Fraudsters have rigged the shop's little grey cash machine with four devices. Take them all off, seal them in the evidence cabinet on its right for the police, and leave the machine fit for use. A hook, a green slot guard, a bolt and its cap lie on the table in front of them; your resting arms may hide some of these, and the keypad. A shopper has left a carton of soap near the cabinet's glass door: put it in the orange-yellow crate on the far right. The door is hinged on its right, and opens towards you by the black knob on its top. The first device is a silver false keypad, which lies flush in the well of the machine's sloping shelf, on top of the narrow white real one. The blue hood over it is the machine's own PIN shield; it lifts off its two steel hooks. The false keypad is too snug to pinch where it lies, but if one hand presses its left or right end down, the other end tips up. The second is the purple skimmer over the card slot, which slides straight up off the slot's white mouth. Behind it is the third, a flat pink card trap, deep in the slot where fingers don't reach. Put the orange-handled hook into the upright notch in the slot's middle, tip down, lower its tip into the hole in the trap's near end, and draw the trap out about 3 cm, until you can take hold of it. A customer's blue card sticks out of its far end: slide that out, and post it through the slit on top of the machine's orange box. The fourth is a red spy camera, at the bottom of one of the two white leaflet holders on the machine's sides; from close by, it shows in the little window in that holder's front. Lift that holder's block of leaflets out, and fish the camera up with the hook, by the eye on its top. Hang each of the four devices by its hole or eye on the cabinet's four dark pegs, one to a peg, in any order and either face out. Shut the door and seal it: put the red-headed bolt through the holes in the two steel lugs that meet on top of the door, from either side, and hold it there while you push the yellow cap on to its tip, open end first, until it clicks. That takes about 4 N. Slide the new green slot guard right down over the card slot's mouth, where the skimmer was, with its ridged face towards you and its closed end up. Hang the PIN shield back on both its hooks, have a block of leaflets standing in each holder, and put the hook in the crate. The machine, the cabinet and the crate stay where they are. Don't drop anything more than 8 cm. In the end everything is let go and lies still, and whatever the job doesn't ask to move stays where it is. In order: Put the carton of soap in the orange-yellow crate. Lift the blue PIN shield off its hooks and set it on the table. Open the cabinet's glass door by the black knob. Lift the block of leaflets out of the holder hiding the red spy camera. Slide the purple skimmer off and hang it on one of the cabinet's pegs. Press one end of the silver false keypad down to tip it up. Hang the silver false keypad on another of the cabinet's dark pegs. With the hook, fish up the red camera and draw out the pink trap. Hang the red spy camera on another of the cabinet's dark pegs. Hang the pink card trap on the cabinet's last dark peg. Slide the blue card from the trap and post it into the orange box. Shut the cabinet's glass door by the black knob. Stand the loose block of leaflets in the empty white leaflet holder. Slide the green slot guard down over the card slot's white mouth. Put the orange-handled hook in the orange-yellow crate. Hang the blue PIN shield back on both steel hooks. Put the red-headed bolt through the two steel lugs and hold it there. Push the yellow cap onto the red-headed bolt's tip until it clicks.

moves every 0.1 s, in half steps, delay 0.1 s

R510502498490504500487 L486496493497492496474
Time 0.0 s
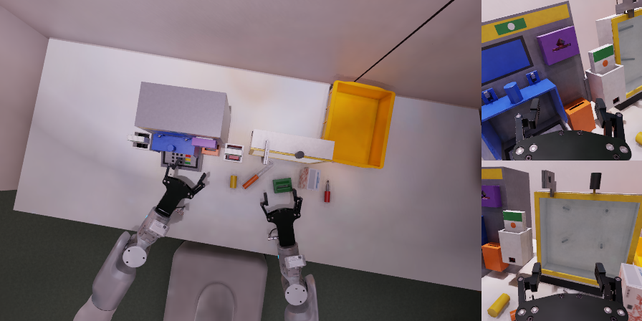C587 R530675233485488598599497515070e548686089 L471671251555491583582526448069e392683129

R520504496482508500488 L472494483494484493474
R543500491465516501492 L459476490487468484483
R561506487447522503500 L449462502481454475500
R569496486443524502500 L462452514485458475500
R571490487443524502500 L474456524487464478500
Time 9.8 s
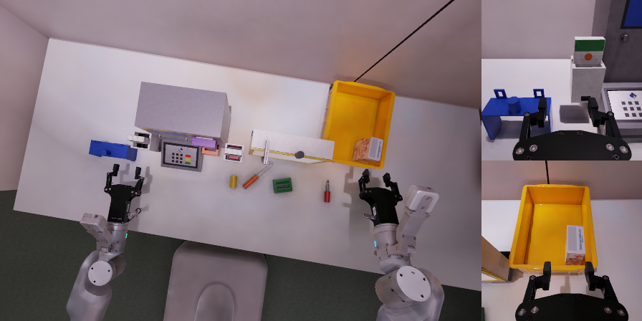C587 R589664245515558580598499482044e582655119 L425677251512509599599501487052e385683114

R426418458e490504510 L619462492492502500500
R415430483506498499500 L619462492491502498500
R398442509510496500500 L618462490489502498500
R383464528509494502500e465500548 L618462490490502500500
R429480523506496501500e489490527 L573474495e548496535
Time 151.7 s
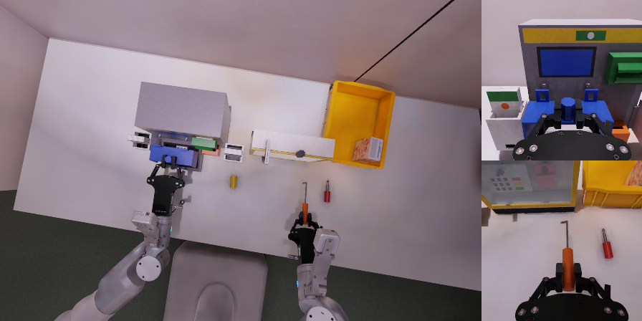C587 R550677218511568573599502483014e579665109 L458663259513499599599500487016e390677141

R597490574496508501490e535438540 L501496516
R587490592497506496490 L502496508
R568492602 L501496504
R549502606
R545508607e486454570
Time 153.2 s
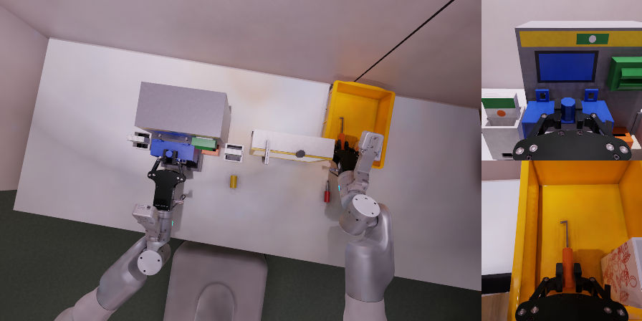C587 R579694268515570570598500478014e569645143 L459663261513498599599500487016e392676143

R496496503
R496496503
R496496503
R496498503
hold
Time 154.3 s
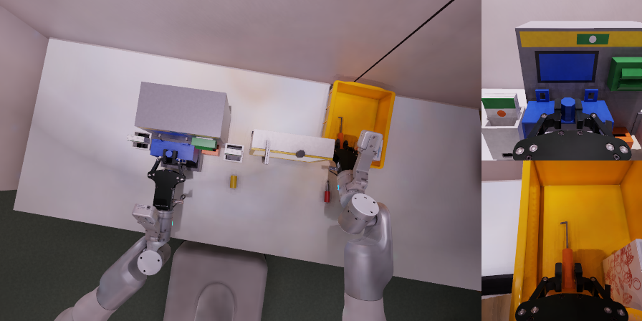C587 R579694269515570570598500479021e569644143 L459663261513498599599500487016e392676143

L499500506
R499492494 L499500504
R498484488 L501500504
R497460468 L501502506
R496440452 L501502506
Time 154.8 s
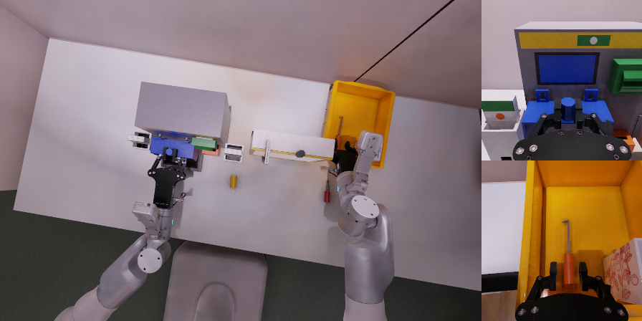C587 R578692268515569570598500479029e570645142 L459663263513498599599500487016e392676143

R493426438 L501500504
R491424426 L501500504
R488444415
R487466407
R489486417e543506432
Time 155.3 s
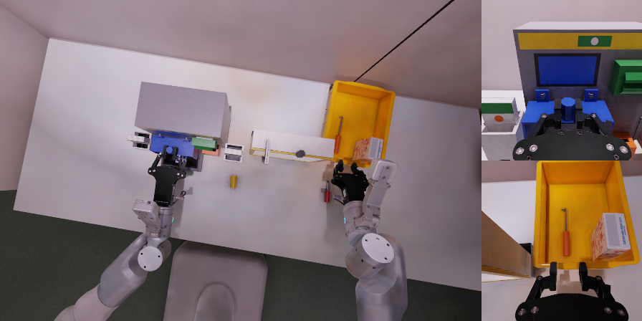C587 R574674249515569570598501478029e580649129 L459663264513498599599500487016e393676144

R492488430e541490440
R500492453
R500496469
R501498485
R503500495
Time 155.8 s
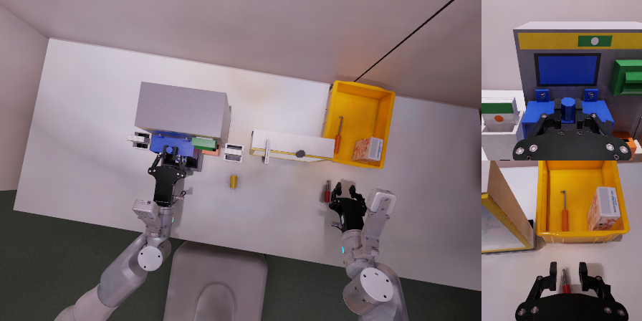C587 R572672236515570570598501479029e587649118 L459663264513498599599500487016e393676144

hold
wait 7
R498510492502496502500 L500500502
R499520486502494502500 L501500506
R500546471500488500500 L501500504
R496564460502482498500
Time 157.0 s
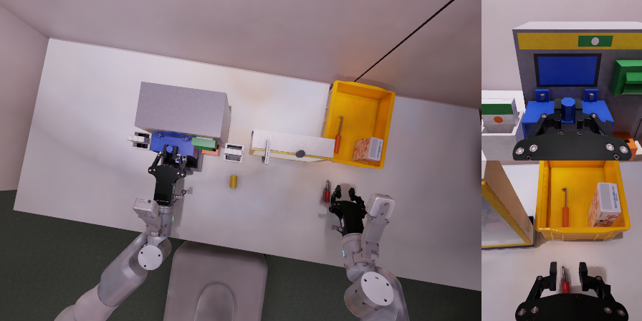C587 R572674234512568572598502482029e589648114 L459663264513498599599500487016e393676144

R498580449500480498500 L500504502
R495586448498480498500 L500508500
R499572455498484498500 L500510500
R498560462498486500500 L502510500
R499540474500492500500 L502506500
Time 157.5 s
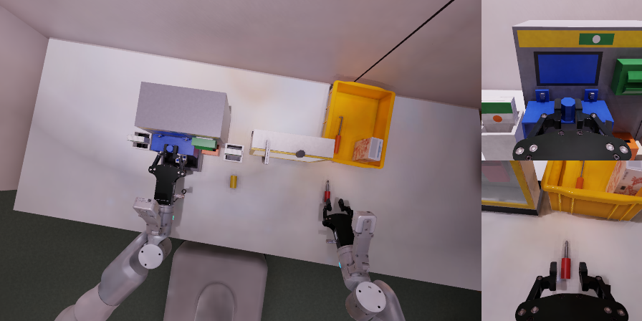C587 R571690225500566575600501499029e594645100 L459664265513498599599499487016e393676144

R500530482498496498500
R496514491
R497506496
R498504498
R498504498
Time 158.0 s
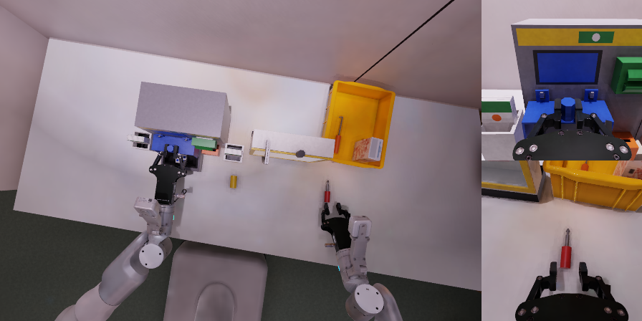C587 R571695222499567574600500502029e595644097 L459664265513498599599499487016e394676144

R498504498
R498504498
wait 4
R498510509500508500500 L500500500500498500524
R497518517500516500500 L500500500500498500524
R491530526500510502500 L500500500500500500519
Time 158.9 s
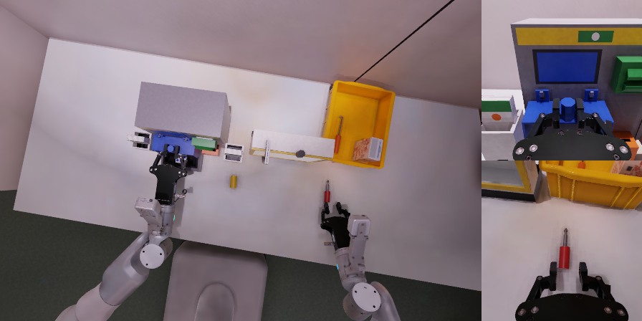C587 R571696222502567574600500498029e594646098 L459664265513498599599500487027e394676144

R494536532500504502500 L498500500500500500505
R499530525
R497518517
R500506510
R499500504
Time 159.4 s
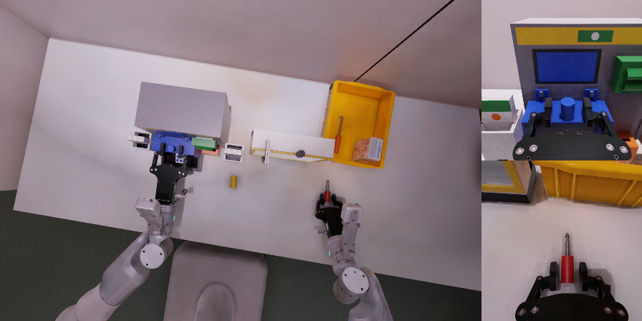C587 R571703228504567574600501494029e591651103 L459664265513498599599500487038e394676144

hold
hold
R500500502500500500479 L498498488
R500500502500500500479 L495496475
R500500500500500500486 L499498447496500501500
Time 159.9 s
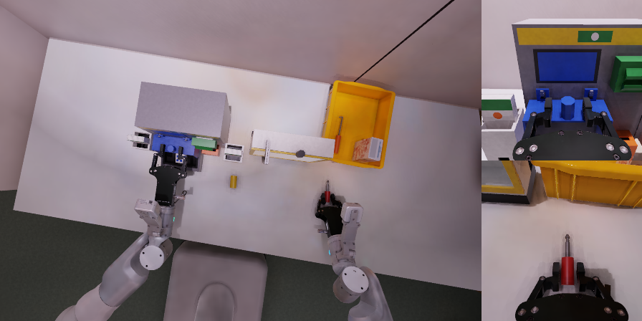C587 R571703228504567574600501494019e591651103 L459664263513498599599500487038e393677143

R498498500500500500493 L503502426492500502500
R500500500500500500493 L537528433478504503500
R500500500500500500493 L567556449466508505500
L583558456464508505500
L582556461462508506500
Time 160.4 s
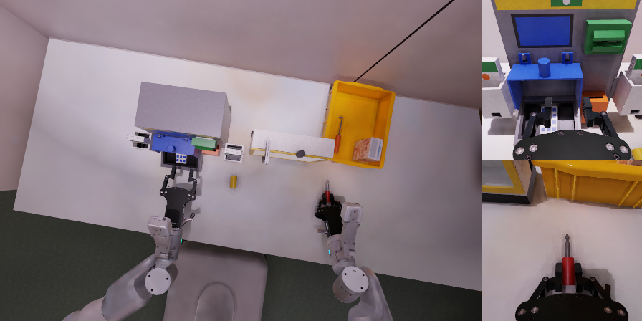C587 R571703228504567574600501494015e590651103 L467673249515518597599501485038e395679139

L584554460462508506500
L580554463462508506500
L578554463464508505500
L571548469466504505500
Re500500500 L543526483480502502500e547496509
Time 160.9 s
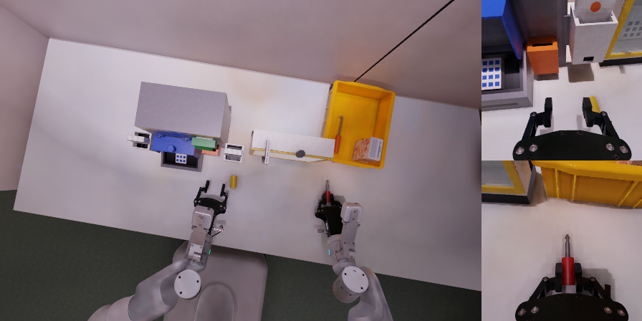C587 R571703228504567574600501494015e590651103 L486689238518551584598501478038e412682141

L532514489488502500500
Re500500500 L515512495493502504500e511492512
Re500500500 L511502496e495490515
L517510494492502502500
Re500500500 L515512495492500502500e509492512
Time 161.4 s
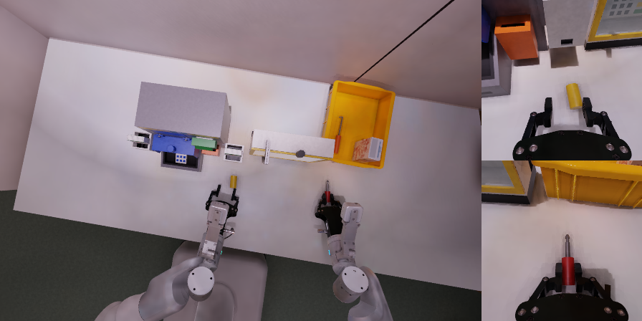C587 R571703228504567574600501494015e590651103 L492693235519559578597500477038e418681143

L515508495494500501500
Re500500500 L506502499e499492513
L511506496496502501500
L506504499
hold
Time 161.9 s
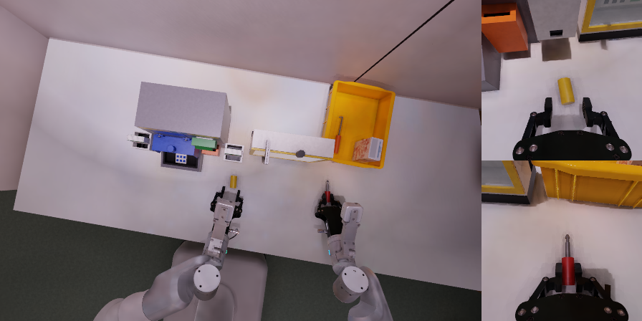C587 R571703228504567574600501494015e590651103 L496695234519564574597500476038e420679146

hold
hold
Re500500500 Le495496507
R498486498 L502508510500494500500
R498486498e502496498 L499508513500494500500e500492512
R500474498 L504512511500492500500
